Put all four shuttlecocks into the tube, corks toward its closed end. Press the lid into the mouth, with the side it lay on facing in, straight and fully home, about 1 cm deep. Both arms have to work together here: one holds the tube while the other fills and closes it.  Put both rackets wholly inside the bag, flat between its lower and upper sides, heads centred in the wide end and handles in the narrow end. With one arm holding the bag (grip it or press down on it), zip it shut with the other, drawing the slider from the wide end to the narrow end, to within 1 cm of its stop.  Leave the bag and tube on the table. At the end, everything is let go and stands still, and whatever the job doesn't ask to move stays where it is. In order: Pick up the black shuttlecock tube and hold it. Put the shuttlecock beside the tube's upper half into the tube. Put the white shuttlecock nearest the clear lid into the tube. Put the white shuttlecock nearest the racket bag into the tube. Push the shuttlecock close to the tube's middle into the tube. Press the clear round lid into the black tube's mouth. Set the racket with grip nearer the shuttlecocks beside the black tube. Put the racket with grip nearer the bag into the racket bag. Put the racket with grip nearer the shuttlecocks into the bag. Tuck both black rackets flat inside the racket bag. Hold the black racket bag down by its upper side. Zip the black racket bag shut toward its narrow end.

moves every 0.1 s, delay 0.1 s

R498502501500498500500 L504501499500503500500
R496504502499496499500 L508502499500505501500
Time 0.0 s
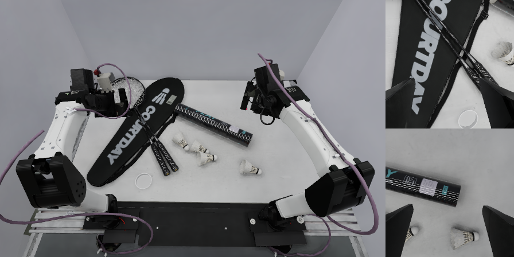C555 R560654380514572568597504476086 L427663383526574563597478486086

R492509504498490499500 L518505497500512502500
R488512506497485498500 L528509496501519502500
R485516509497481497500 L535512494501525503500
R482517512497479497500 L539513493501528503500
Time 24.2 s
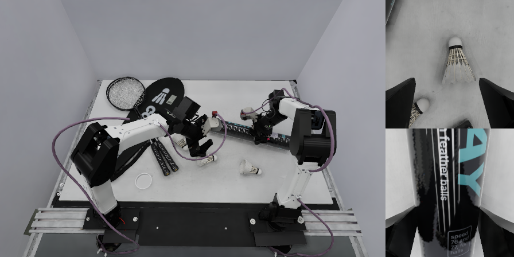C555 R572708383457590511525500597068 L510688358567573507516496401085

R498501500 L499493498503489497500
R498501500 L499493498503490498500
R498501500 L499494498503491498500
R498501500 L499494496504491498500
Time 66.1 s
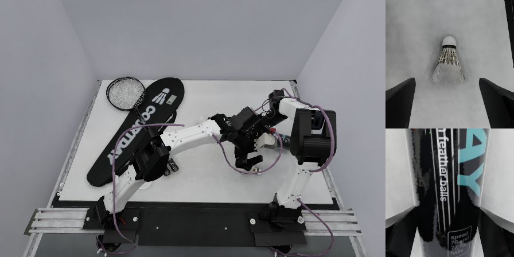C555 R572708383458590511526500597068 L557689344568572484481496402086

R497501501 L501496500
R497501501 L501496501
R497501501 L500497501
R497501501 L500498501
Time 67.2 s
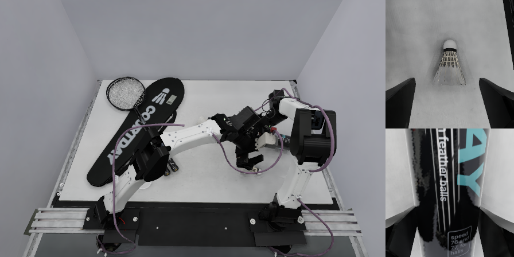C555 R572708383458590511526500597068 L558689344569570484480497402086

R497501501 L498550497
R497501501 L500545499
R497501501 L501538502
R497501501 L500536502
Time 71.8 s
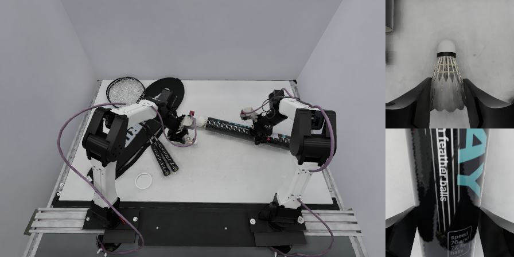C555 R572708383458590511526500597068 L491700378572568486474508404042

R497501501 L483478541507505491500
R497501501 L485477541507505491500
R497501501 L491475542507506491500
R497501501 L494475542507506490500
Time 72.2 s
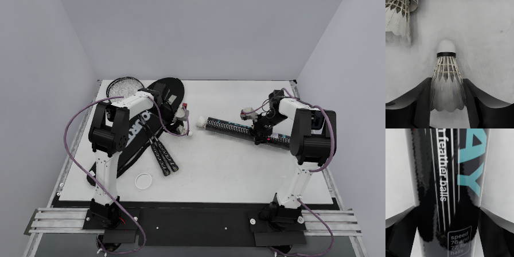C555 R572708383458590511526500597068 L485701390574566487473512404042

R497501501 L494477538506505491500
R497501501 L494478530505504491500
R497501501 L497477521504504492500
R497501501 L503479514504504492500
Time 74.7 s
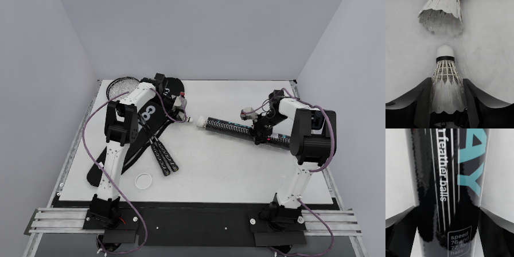C555 R572708383458590511526500597067 L487703409579560487469521407042

R497501501 L499495499
R497501501 L499495499
R497501501 L500493500
R497501501 L500493501
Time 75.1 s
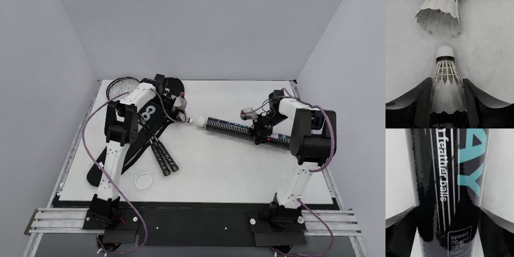C555 R572708383458590511526500597067 L487704408579560486469520407042

R497501501 L500493501
R497501501 L500496501
R497501501
R497501501
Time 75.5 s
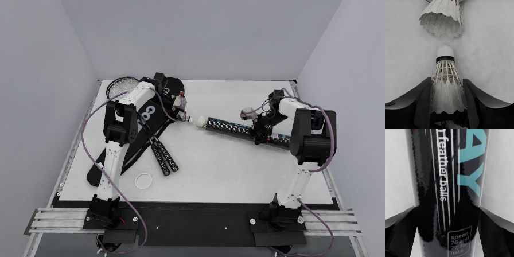C555 R572708383458590511526500597067 L487702408579559487469521407042

R497501501 L499502500
R497501501 L500502500
R497501501
R497501501
R497501501
R497501501 L499502500
R497501501
R497501501
R497501501 L503502499
R497501501 L506502498
R497501501 L512502497
R497501501 L518502495
R497501501 L525500493
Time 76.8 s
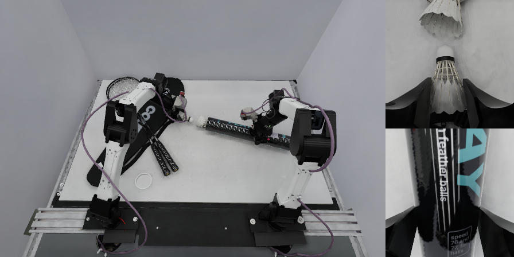C555 R572708383458590511526500597067 L489703408580559487470521407042

R497501501 L529498493
R497501501 L528494494
R497501501 L527492497
R497501501 L523493498503499501500
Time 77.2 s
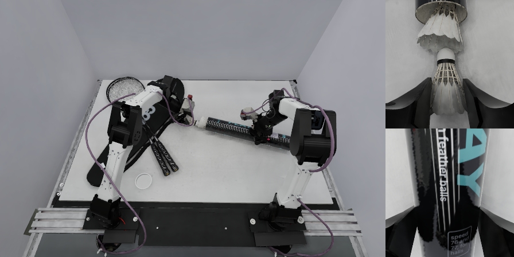C555 R572708383458590511526500597067 L497704404580559485468519407042

R497501501 L522495499503498502500
R497501501 L518498500502498502500
R497501501 L515498500502498502500
R497501501 L513497502503498502500
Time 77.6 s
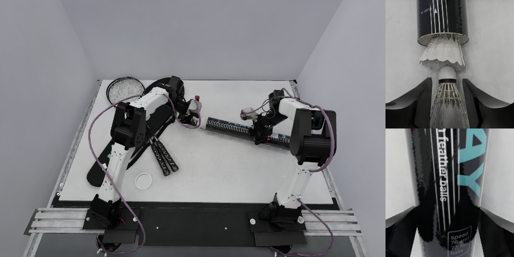C555 R572708383458590511526500597068 L505703402580558484468519407041

R497501501 L512498502503498502500
R497501501 L513498502503498502500
R497501501 L513498501503498502500
R497501501 L510498501503498502500
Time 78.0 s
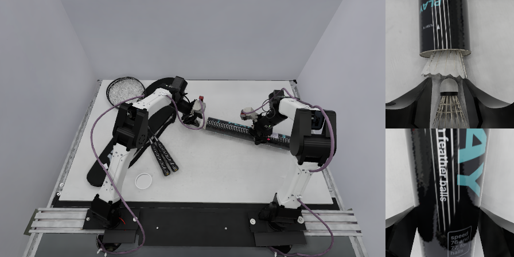C555 R572708383458590511526500597068 L509703401580558485469519407041

R497501501 L508499502503498502500
R497501501 L503498504503498503500
R497501501 L501496505504498502500
R497501501 L500496506504499502500
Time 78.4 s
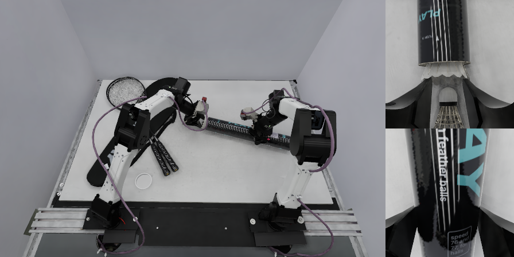C555 R572708383458590511526500597068 L511703400580558485469518407041

R497501501 L500496505504499502500
R497501501 L500496505504499502540
R497501501 L500496505504499502540
R497501501 L500496505504499501532
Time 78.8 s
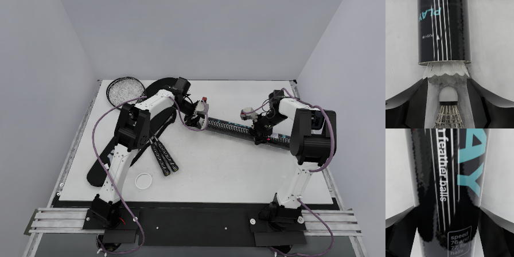C555 R572708383458590511526500597068 L511704401579559485469519407066

R497501501 L501495504503500501506
R497501501 L501496503
R497501501 L501498501
R497501501
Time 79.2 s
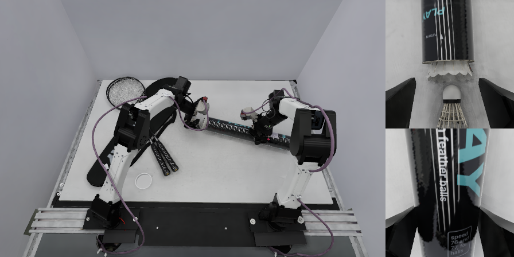C555 R572708383458590511526500597068 L511703402579560488469521407085

R497501501
R497501501 L496499501
R497501501 L492500502
R497501501 L482502504
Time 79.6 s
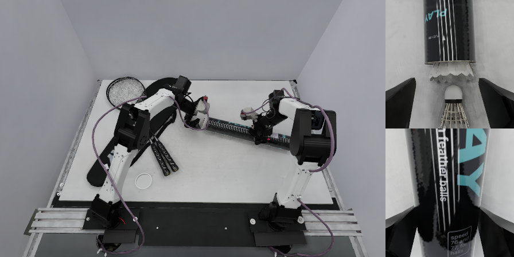C555 R572708383458590511526500597068 L511702402579560488469521407085

R497501501 L477502506
R497501501 L476502507
R497501501 L475502508
R497501501 L478503506
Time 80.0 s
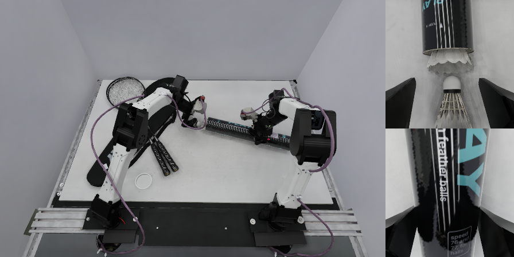C555 R572708383458590511526500597068 L507702403578561488469521407085

R497501501 L482503503
R497501501 L485502502
R497501501 L486502502498501498500
R497501501 L488502501498500497500
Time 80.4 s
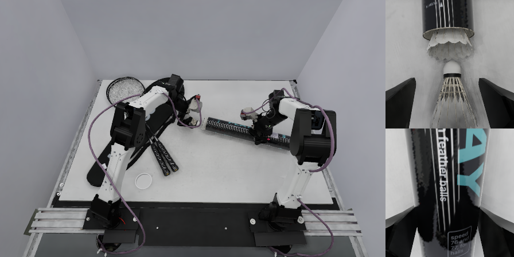C555 R572708383458590511526500597068 L502702405578562488469522408085

R497501501 L488504501498500497500
R497501501 L488505500497500497500
R497501501 L488505499497501497500
R497501501 L490505498496501497500
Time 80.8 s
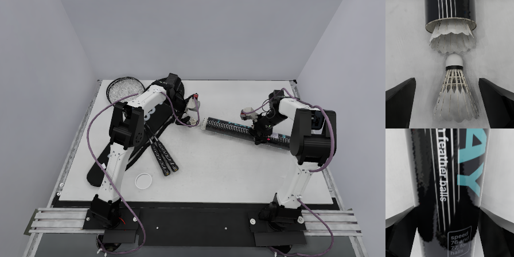C555 R572708383458590511526500597068 L500702406578562490469523408085

R497501501 L493505497496501497500
R497501501 L495504497496501497460
R497501501 L497504497497501497460
R497501501 L497504497497500497460
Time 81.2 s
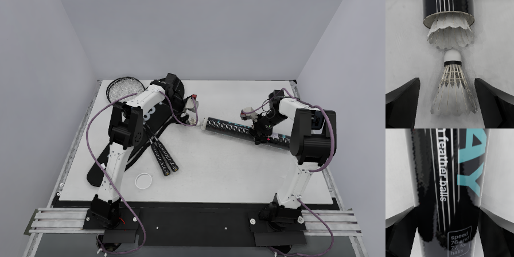C555 R572708383458590511526500597068 L499702406577563489468523408046

R497501501 L497504498497500497486
R497501501 L497505498497500497491
R497501501 L497505498497500498500
R497501501 L498507497
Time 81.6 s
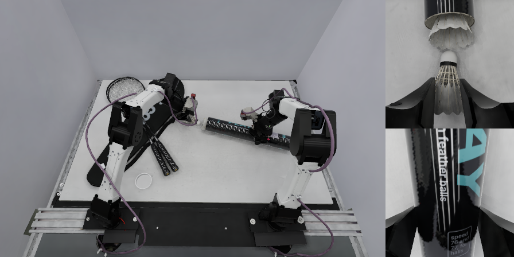C555 R572708383458590511526500597068 L498701406579560489469523408033

R497501501 L499507497
R497501501 L500508496
R497501501 L500507498
R497501501 L500506498
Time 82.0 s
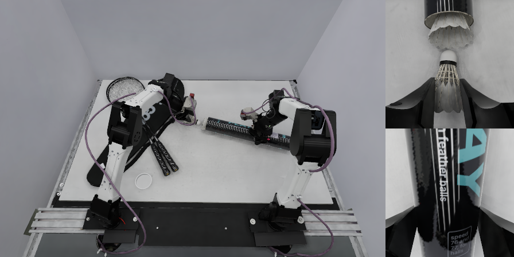C555 R572708383458590511526500597068 L498701406580559488469522407033

R497501501 L500505499
R497501501 L500505499
R497501501 L500505499
R497501501 L500505499
R497501501 L500505499
R497501501 L500504499
R497501501 L500504499
R497501501 L500503500
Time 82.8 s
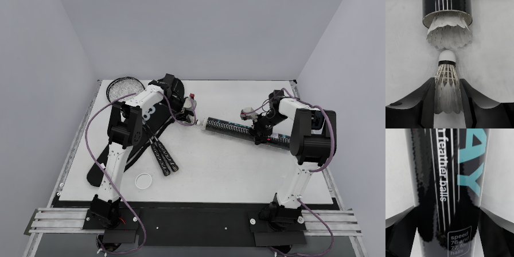C555 R572708383458590511526500597068 L498702406579559487469522407033

R497501501 L500502500
R497501501
R497501501
R497501501
R497501501 L500501500500500501540
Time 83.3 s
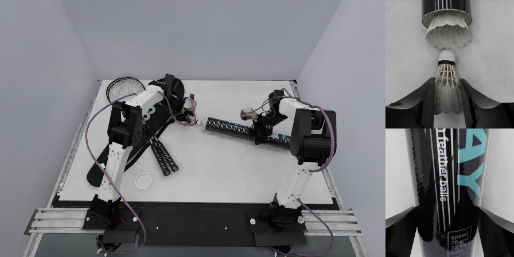C555 R572708383458590511526500597068 L498702406579559487469521407033

R497501501 L500501500500500501540
R497501501 L500500500500500500540
R497501501 L499496502501500500515
R497501501 L500494502502500500510
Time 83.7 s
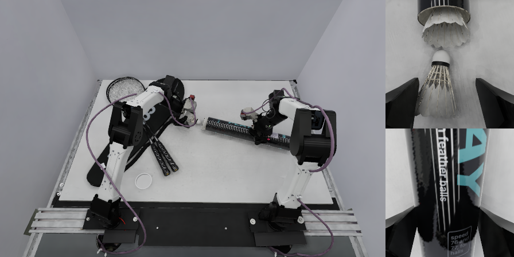C555 R572708383458590511526500597068 L498704405579560486469520407080

R497501501 L500494502
R497501501 L501494502
R497501501 L500494503
R497501501 L500494503
R497501501 L500495503502499501500
R497501501 L500496503503499503500
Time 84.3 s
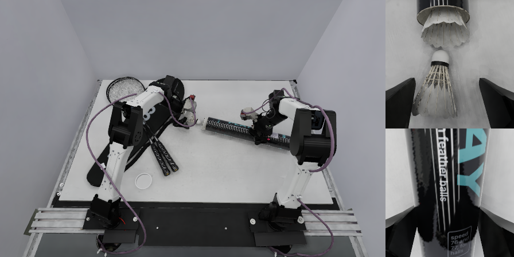C555 R572708383458590511526500597068 L497704405579560486469519407085

R497501501 L499497504504498506500
R497501501 L497498505505497509500
R497501501 L497498505506497512500
R497501501 L497497505507496513500
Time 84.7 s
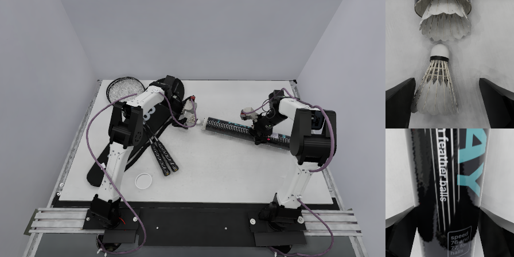C555 R572708383458590511526500597068 L496706406574566489469520407085

R497501501 L497496506507496514500
R497501501 L495494507507495514500
R497501501 L494492508508495514500
R497501501 L493494508508494515500
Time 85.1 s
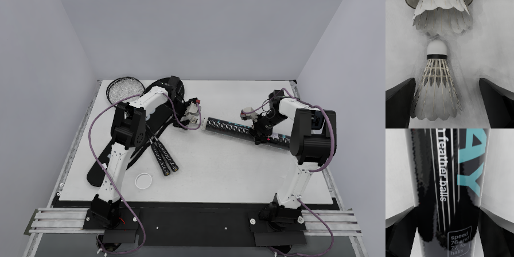C555 R572708383458590511526500597068 L495708406565576493467520408086

R497501501 L493494508507495513500
R497501501 L492494508506495511500
R497501501 L492494507505496507500
R497501501 L495494504503496504500
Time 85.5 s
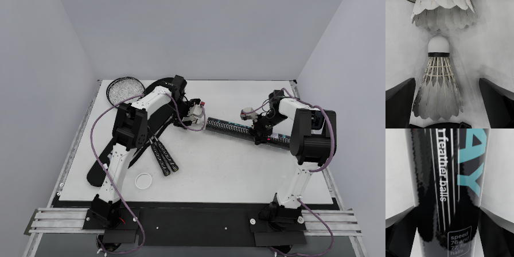C555 R572708383458590511526500597068 L495708407558582498467521408086

R497501501 L495494503502497503500
R497501501 L497494503502497502500
R497501501 L497493502502498502500
R497501501 L498494502
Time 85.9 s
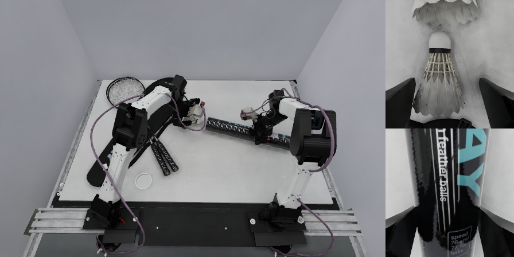C555 R572708383458590511526500597068 L493709408555584500468521408086

R497501501 L500494501
R497501501 L502494500
R497501501 L503495499
R497501501 L503496499
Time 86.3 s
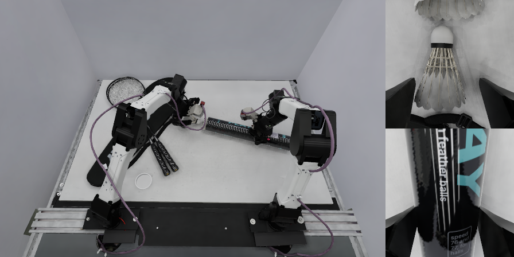C555 R572708383458590511526500597068 L493707409554584502469522408086

R497501501 L502498498
R497501501 L502500498
R497501501 L502501499
R497501501 L501501499
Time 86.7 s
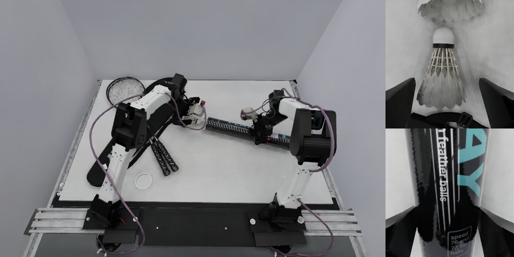C555 R572708383458590511526500597068 L493707409554584502469523408086

R497501501
R497501501
R497501501
R497501501
R497501501
R497501501
R497501501
R497501501 L501501500
R497501501 L501501501499500500493
R497501501 L501501503500500500493
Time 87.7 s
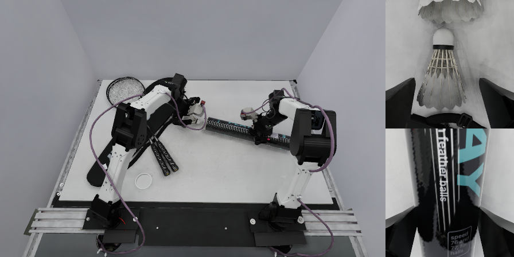C555 R572708383458590511526500597068 L493707409555584502469523408084

R497501501 L502501504500500500490
R497501501 L502502506500500500495
R497501501 L502503505500500500495
R497501501 L501507504
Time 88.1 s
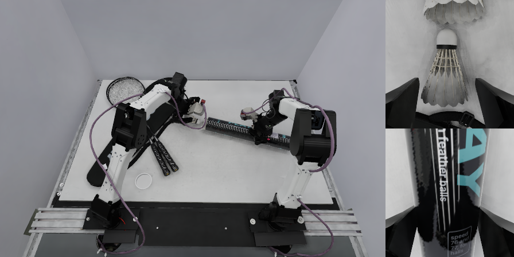C555 R572708383458590511526500597068 L494704410556583504469525408075

R497501501 L500512501
R497501501 L499512501
R497501501 L499512501497500501468
R497501501 L499512501497500501468
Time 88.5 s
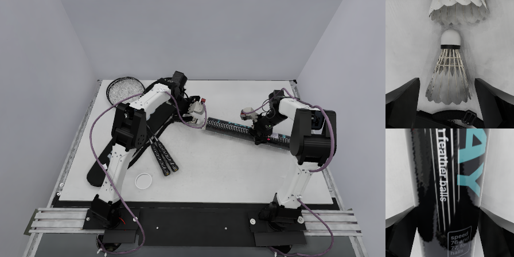C555 R572708383458590511526500597068 L494704410556583503469525408064

R497501501 L499512501498500501478
R497501501 L498513499
R497501501 L498512498
R497501501 L498511498
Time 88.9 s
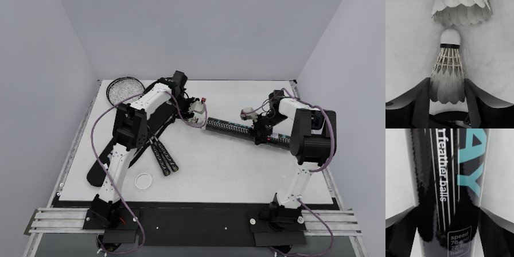C555 R572708383458590511526500597068 L495704411556583503469525408045

R497501501 L498510497
R497501501 L498509495
R497501501 L498506492
R497501501 L498503489498501501500
R497501501 L501501486
R497501501 L505500483498502502500
R497501501 L513500482497501502500
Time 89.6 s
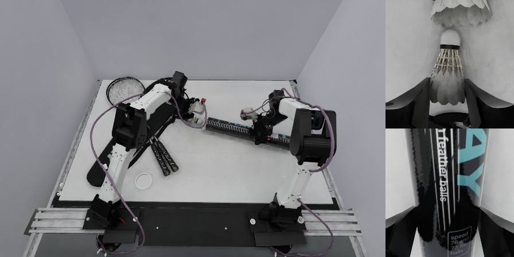C555 R572708383458590511526500597068 L495704410557582504469526408045

R497501501 L520500481498502502500
R497501501 L526500480497501502500
R497501501 L526500482498500502500
R497501501 L521499488499498502500
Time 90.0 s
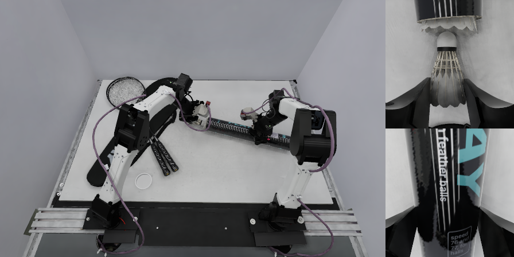C555 R572708383458590511526500597068 L501705406557582500466524409043

R497501501 L517498494500497502500
R497501501 L515497497501497502500
R497501501 L519497497
R497501501 L521497495
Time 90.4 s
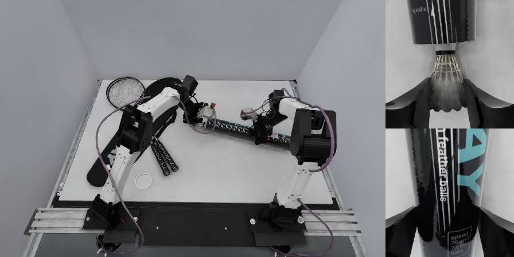C555 R572708383458590511526500597068 L505705403555583500467522408043

R497501501 L522496495
R497501501 L516494498
R497501501 L511489504503498500500
R497501501 L505486508504498500500
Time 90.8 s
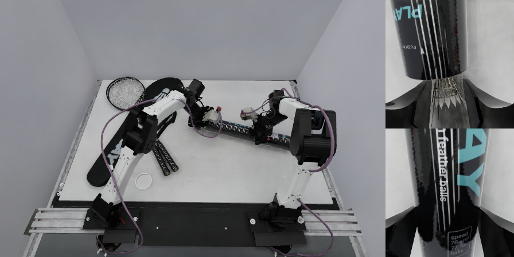C555 R572708383458590511526500597068 L511708399554584496465519408042

R497501501 L503484509505498500500
R497501501 L501486506504498500500
R497501501 L500500500500500500500
R497501501
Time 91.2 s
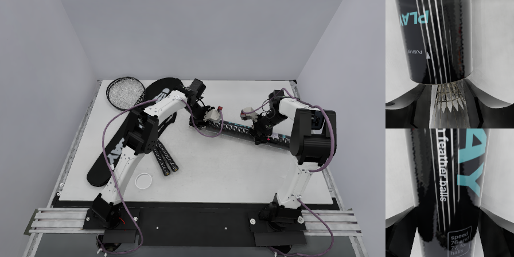C555 R572708383458590511526500597068 L511708400555583497466519408042

R497501501
R497501501 L501495501
R497501501 L501491501
R497501501 L501491501
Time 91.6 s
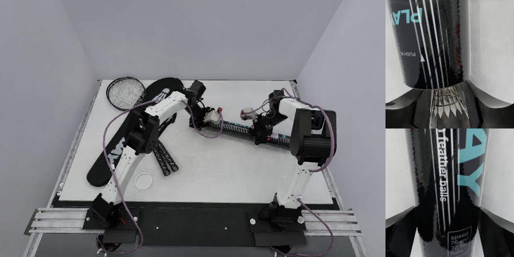C555 R572708383458590511526500597068 L511710400554584496465518408042

R497501501 L501490501502500499512
R497501501 L501488500502500499512
R497501501 L500486499501500499525
R497501501 L499485497500500500518
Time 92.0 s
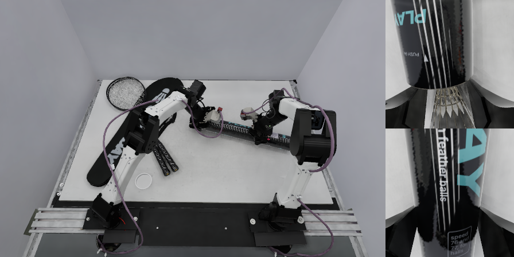C555 R572708383458590511526500597068 L512710401555584497465519408055

R497501501 L498483496500500500526
R497501501 L498481496500500500515
R497501501 L497481498501500499510
R497501501 L496481499501500497500
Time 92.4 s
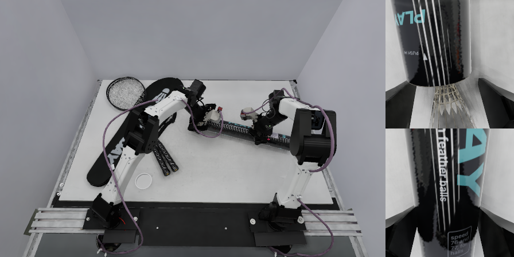C555 R572708383458590511526500597068 L511709400554584496465518408083

R497501501 L494479502501500494500
R497501501 L492478502501500491500
R497501501 L489477506501499489500
R497501501 L487475510503499488500
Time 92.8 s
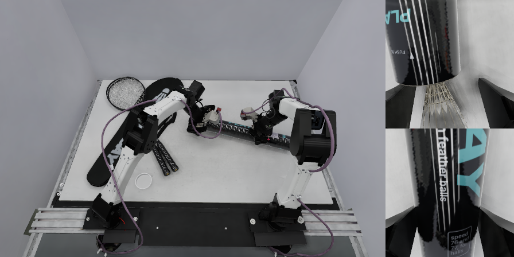C555 R572708383458590511526500597068 L510709397556583492466514407083

R497501501 L490475512504499488500
R497501501 L494475511505500489500
R497501501 L497475510505501489500
R497501501 L496476509505501489500
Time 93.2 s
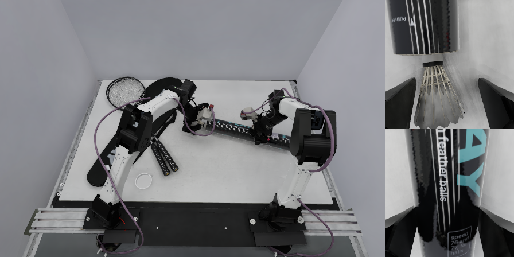C555 R572708383458590511526500597068 L505708398561578492469515406083

R497501501 L497477508505501491500
R497501501 L496477509505501491500
R497501501 L497477509505501492500
R497501501 L498478507505501493500
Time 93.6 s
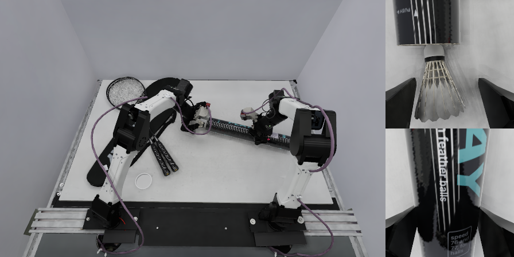C555 R572708383458590511526500597068 L504707399566575492470516406083

R497501501 L499479507505501494500
R497501501 L500480507505500495500
R497501501 L500480506505500496500
R497501501 L499480506505500496500
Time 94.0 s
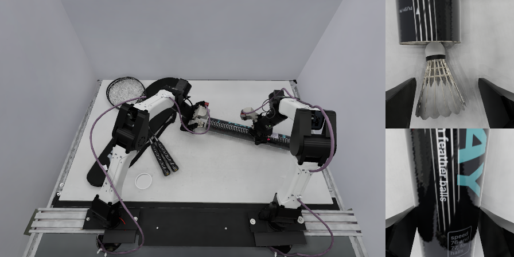C555 R572708383458590511526500597068 L504707399567573492470517406083

R497501501 L499481506505500497500
R497501501 L500487505503500497500
R497501501 L500496503
R497501501 L500504500
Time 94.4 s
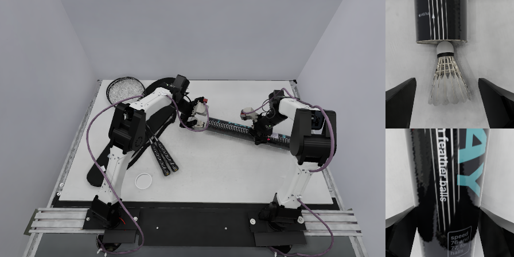C555 R572708383458590511526500597068 L504701401570571495471522407083

R497501501 L500506499
R497501501 L500506499
R497501501 L500506499
R497501501 L500506499
R497501501 L500506499
R497501501 L500506499
R497501501 L500505499
R497501501 L500505499
R497501501 L496506500498500500500
R497501501 L493506501497501499500
R497501501 L485507504494501496500
R497501501 L477507507491501494500
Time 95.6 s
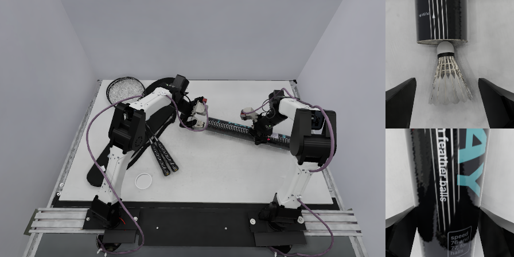C555 R572708383458590511526500597068 L503702401571570493470521407083

R497501501 L473505509490501492500
R497501501 L475502506490502492500
R497501501 L482501500491503493500
R497501501 L490499495492504494500
